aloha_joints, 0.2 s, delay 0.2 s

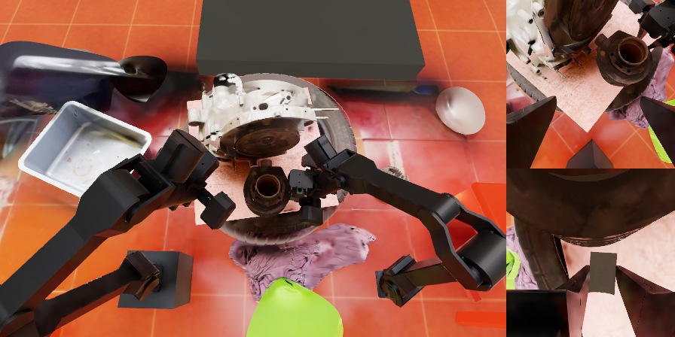R joints 35 96 52 -32 -19 -47, 227 -80 234, -1 40 -92, 99 -9 -5, 24. L joints -41 62 66 -64 0 0, 193 142 426, 37 -33 -87, -65 -76 1, 86. Camera 4 46 1007, 36 0 -93, 2 -100 1
[-0.715, 1.085, 1.159, -1.121, 0.004, -0.006, 1.00, 0.617, 1.673, 0.900, -0.559, -0.338, -0.814, 0.28]

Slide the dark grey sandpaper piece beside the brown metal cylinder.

[-0.715, 1.085, 1.159, -1.121, 0.004, -0.006, 1.00, 0.636, 1.668, 0.893, -0.547, -0.330, -0.794, 0.46]
